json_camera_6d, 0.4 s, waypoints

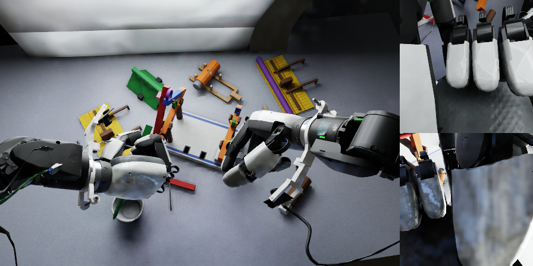R 48 67 569, -87 47 14, 5 38 -92, 26, tips 23 99 80, 27 51 86, 23 74 8, 40 72 -2, 58 70 -13. L -107 14 636, -8 -18 98, 91 38 14, 11, tips 35 -90 67, 35 -57 74, 15 -76 6, 30 -74 -6, 46 -72 -18. Camera 744, 0 -40 -92
{"right": {"position": [0.048, 0.067, 0.569], "rotation": [0.485, 0.800, 0.353, 0.048, 0.378, -0.925], "gripper": 0.026, "thumb": [0.023, 0.099, 0.080], "index": [0.027, 0.051, 0.086], "middle": [0.023, 0.074, 0.008], "ring": [0.040, 0.072, -0.002], "little": [0.058, 0.070, -0.013]}, "left": {"position": [-0.107, 0.014, 0.636], "rotation": [0.403, -0.905, -0.138, 0.912, 0.384, 0.142], "gripper": 0.011, "thumb": [0.035, -0.090, 0.067], "index": [0.035, -0.057, 0.074], "middle": [0.015, -0.076, 0.006], "ring": [0.030, -0.074, -0.006], "little": [0.046, -0.072, -0.018]}}

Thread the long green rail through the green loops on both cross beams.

{"right": {"position": [0.048, 0.068, 0.568], "rotation": [0.486, 0.799, 0.353, 0.049, 0.378, -0.924], "gripper": 0.031, "thumb": [0.023, 0.098, 0.080], "index": [0.027, 0.052, 0.086], "middle": [0.023, 0.074, 0.008], "ring": [0.040, 0.072, -0.002], "little": [0.058, 0.070, -0.013]}, "left": {"position": [-0.066, 0.040, 0.608], "rotation": [0.610, -0.765, -0.207, 0.792, 0.578, 0.198], "gripper": 0.000, "thumb": [0.035, -0.090, 0.067], "index": [0.035, -0.057, 0.074], "middle": [0.015, -0.076, 0.006], "ring": [0.030, -0.074, -0.006], "little": [0.046, -0.072, -0.018]}}
